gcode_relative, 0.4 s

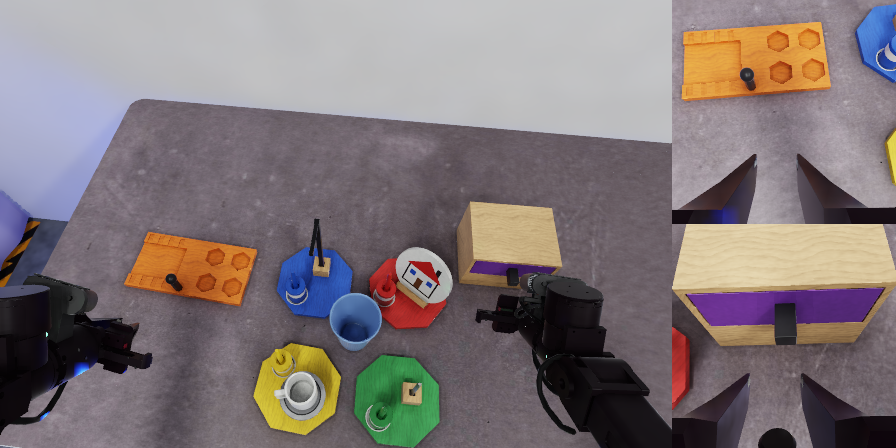R 442 -265 93, 68 7 -73, 1 -100 -8, 34. L 296 314 199, 57 -8 -82, -14 -99 0, 25. Camera 152 -4 782, 51 7 -86, 12 -99 -1

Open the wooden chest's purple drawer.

T1 G91 G1 X5.8 Y-4.6 Z1.2 A-2.6 B-2.7 C-0.1 S34.5
T2 G91 G1 X0.0 Y0.0 Z0.0 A0.0 B0.0 C0.0 S25.7
